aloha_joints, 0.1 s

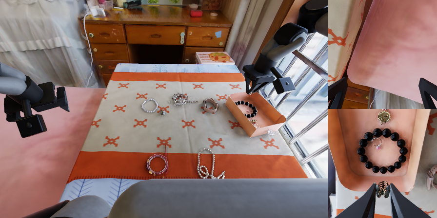R joints -63 52 -45 -80 -40 -89 -64, 484 -261 94, 2 -1 -100, -23 97 -1, 18. L joints 59 91 96 -111 14 -65 -99, 361 400 106, 23 10 -97, -43 90 -1, 89. Torso joints 455. Base. Camera 65 61 438, 69 -1 -73, -1 -100 0
[1.034, 1.582, 1.671, -1.932, 0.250, -1.140, -1.735, 0.99, -1.094, 0.906, -0.782, -1.401, -0.705, -1.553, -1.118, 0.20, 0.455, 0.000, 0.000, 0.000]

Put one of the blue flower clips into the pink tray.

[1.034, 1.582, 1.671, -1.932, 0.250, -1.140, -1.735, 0.99, -1.064, 0.907, -0.775, -1.401, -0.913, -1.557, -0.925, 0.14, 0.455, 0.000, 0.000, 0.000]
